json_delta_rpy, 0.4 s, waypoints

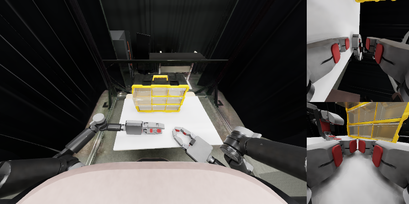R 363 -164 27, 73 68 -5, 69 -73 1, 9. L 350 -71 56, 2 -99 -15, 0 -15 99, 60. Base. Camera 78 -1 673, 66 -1 -75, -1 -100 0

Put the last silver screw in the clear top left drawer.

{"right": {"position": {"x": -1.0, "y": 4.9, "z": 0.1}, "rotation": {"roll": 0.2, "pitch": 0.1, "yaw": 6.8}}, "left": {"position": {"x": -0.1, "y": 0.1, "z": 0.8}, "rotation": {"roll": -0.3, "pitch": -0.1, "yaw": 0.1}, "grip": 0.56}, "base": {"forward": 0.4, "left": -0.4, "turn_left": 0.0}}
